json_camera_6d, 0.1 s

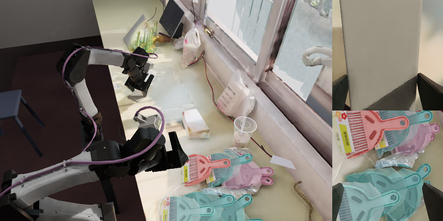R 21 150 792, 53 -10 84, 81 -23 -54, 87. L -136 -96 1307, 22 38 90, 87 35 -36, 72. Camera 903, -1 -73 -68
{"right": {"position": [0.021, 0.150, 0.792], "rotation": [-0.244, -0.969, 0.044, 0.812, -0.229, -0.537], "gripper": 0.087}, "left": {"position": [-0.136, -0.096, 1.307], "rotation": [0.445, -0.860, 0.250, 0.868, 0.345, -0.357], "gripper": 0.072}}

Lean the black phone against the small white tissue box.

{"right": {"position": [0.014, 0.153, 0.814], "rotation": [-0.324, -0.946, 0.019, 0.824, -0.292, -0.486], "gripper": 0.087}, "left": {"position": [-0.120, -0.132, 1.265], "rotation": [0.492, -0.858, 0.150, 0.802, 0.379, -0.462], "gripper": 0.031}}
